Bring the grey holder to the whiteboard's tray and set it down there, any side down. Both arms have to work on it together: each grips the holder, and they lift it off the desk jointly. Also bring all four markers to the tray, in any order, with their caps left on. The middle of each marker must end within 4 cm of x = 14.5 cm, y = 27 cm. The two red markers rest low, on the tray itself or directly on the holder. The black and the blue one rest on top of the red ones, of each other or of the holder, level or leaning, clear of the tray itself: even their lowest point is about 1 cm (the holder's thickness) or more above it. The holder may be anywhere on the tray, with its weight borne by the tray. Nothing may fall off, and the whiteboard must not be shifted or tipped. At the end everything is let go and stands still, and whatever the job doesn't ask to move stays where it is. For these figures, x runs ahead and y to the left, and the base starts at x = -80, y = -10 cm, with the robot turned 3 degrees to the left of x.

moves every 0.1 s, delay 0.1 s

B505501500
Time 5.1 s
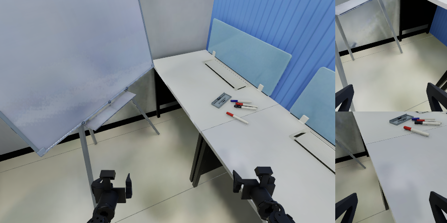C544 R577654331500537593600500500089e571643173 L451658330497540592600504502089e459642171 E500544

L501498501 B510502495
L501498501 B514502492
B518503492
B519504490
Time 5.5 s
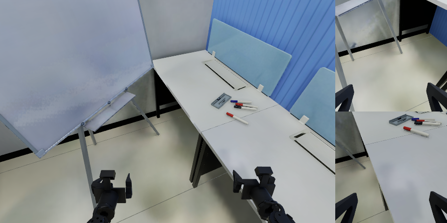C544 R577654332500537593600500499089e571643173 L451658330497540592600504501089e458642172 E500544

B520504490
B520505490
B520505490
B520505490
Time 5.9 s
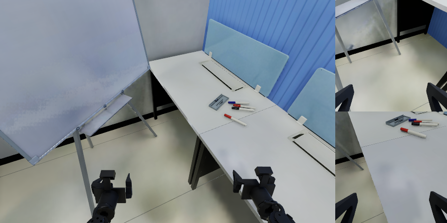C544 R575655327500537593600500500089e569644168 L449659325497540592600504502089e457643167 E500544

B520505490
B520504490
B520504490
B520504490
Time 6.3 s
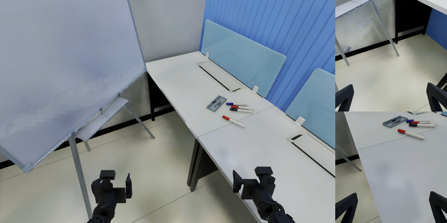C545 R578657325500537593600500500089e572645166 L453660323497540592600504502089e460645165 E500544

B519505490
B519505490
B519505490
B520505490
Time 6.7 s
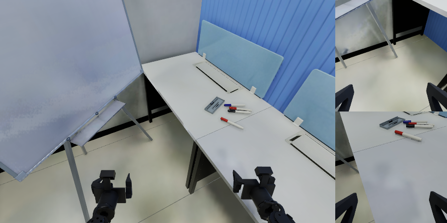C545 R576656325500537593600500499089e569644167 L450659324497540592600504501089e457644166 E500544

B520504490
B520504490
B520504490
B520505490
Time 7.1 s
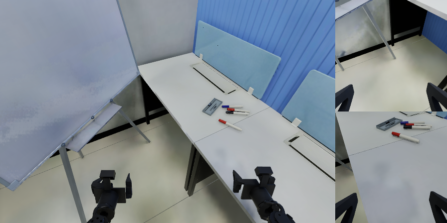C545 R575656328500537593600500500089e569645170 L449660327497540592600504502089e457644168 E500544

B520505490
B520505490
B520505490
B519505490
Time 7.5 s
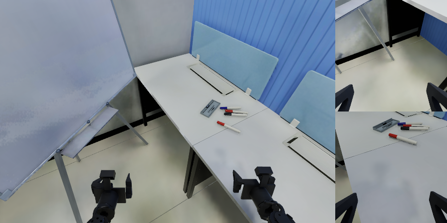C545 R577656327500537593600500500089e571645168 L451660324496540592600504502089e459644166 E500544

B519505490
B519505490
B520504490
B520504490
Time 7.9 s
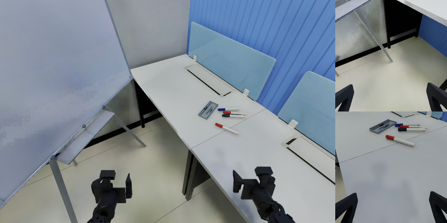C544 R577653324500537593600500500089e571642166 L451657323497540592600504502089e459641164 E500544

B520504489
B520504490
B519505490
B519505490
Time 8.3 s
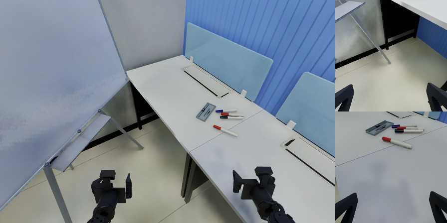C545 R573656324501537593600500499089e565645165 L447660324498540592600504501089e453644165 E500544

B519505490
B520505490
B520505490
B520505490
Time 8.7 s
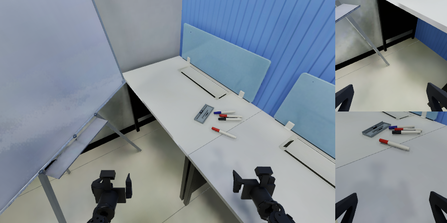C545 R575656325501537593600500499089e567644166 L449659324498540592600504501089e455644165 E500544

B520504490
B520504490
B519504490
B519504490
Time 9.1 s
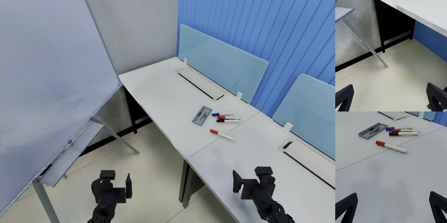C544 R578653326500537593600500500089e571642167 L452657324497540592600504502089e459641166 E500544

B519504490
B520504490
B520504490
B520504490
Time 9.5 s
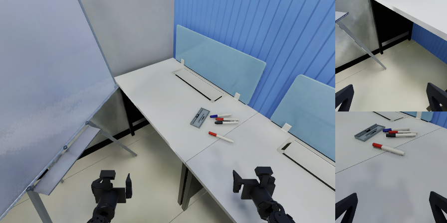C545 R578658326500537593600500500089e571646167 L452661324497540592600504502089e459645166 E500544

B520504490
B520503490
B520503490
B520503490
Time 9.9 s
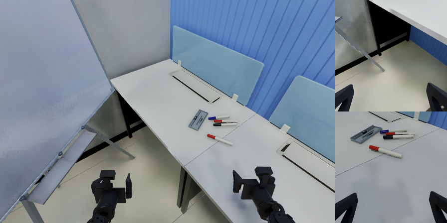C545 R576657324503537593600500497089e565646166 L450661326499540592600504499089e453645167 E500544

B520503490
B520502490
B520502490
B520502490
